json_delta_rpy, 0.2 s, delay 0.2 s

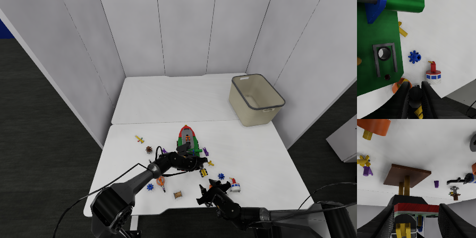R 202 -49 149, 70 32 -64, -42 91 0, 49. L 285 -27 178, 19 -63 -75, -6 -77 63, 13. Camera -45 70 929, 65 0 -76, -3 -100 -3

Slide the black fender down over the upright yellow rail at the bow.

{"right": {"position": {"x": -5.4, "y": -7.5, "z": 8.7}, "rotation": {"roll": 1.6, "pitch": 3.0, "yaw": -4.6}}, "left": {"position": {"x": 44.0, "y": 4.6, "z": 22.3}, "rotation": {"roll": 2.6, "pitch": -9.5, "yaw": -2.4}, "grip": 0.00}}
